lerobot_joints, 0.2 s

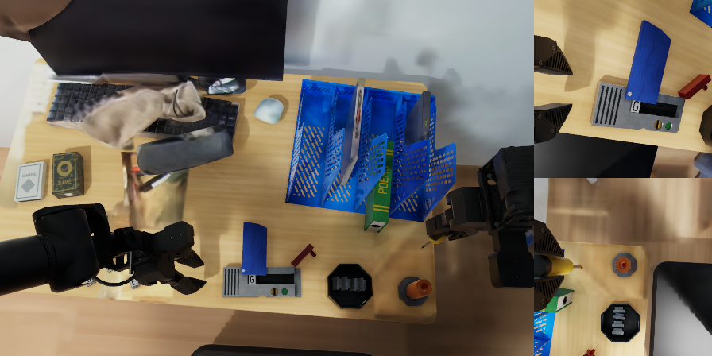R joints -116 -64 117 -108 0 -50 81, 363 -244 239, 0 0 -100, -7 100 0, 22. L joints 51 116 10 -122 58 15 -20, 289 220 40, 0 -44 -90, -97 -22 11, 35. Camera 148 61 1071, 34 2 -94, 6 -100 0
{"right_j1.pos": -115.6, "right_j2.pos": -64.3, "right_j3.pos": 116.6, "right_j4.pos": -107.7, "right_j5.pos": -0.4, "right_j6.pos": -50.4, "right_j7.pos": 81.5, "right_grip.pos": 20, "left_j1.pos": 51.2, "left_j2.pos": 116.3, "left_j3.pos": 10.2, "left_j4.pos": -121.9, "left_j5.pos": 58.2, "left_j6.pos": 14.9, "left_j7.pos": -20.4, "left_grip.pos": 32}

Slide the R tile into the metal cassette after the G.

{"right_j1.pos": -115.6, "right_j2.pos": -64.3, "right_j3.pos": 116.6, "right_j4.pos": -107.7, "right_j5.pos": -0.4, "right_j6.pos": -50.4, "right_j7.pos": 81.5, "right_grip.pos": 0, "left_j1.pos": 38.9, "left_j2.pos": 123.6, "left_j3.pos": -1.8, "left_j4.pos": -120.7, "left_j5.pos": 67.5, "left_j6.pos": 21.9, "left_j7.pos": -17.9, "left_grip.pos": 31}
